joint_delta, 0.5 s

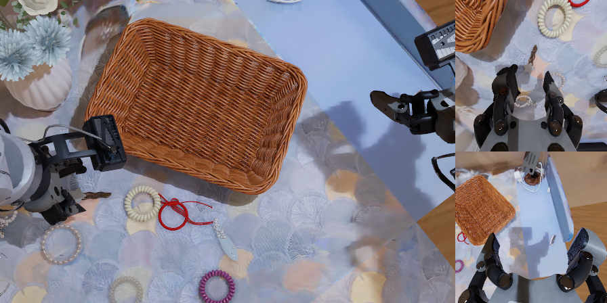R joints -88 -80 92 -127 -78 -3 63, 463 -240 209, 82 12 -55, 14 -99 0, 121. L joints 19 -57 -9 -59 50 -57 -38, 496 220 50, 2 -23 -97, -100 -3 -1, 43. Camera 234 76 916, 28 -9 -96, -31 -95 0

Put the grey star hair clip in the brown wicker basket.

L457485582525486503540499
